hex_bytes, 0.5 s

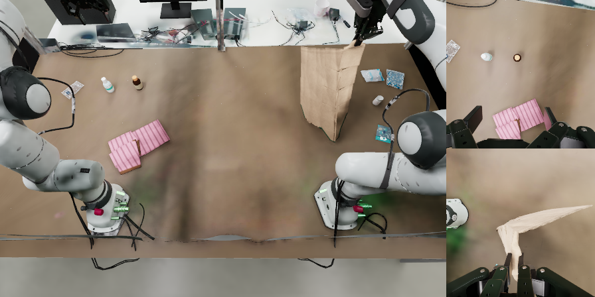R 454 576 685, 2 100 -2, -20 2 98, 11. L -502 598 837, 3 100 6, 99 -4 12, 88. Camera 1099, -2 90 43, 100 2 0

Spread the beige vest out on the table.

A6B7989957FC7F1778FFF800800800800800800000
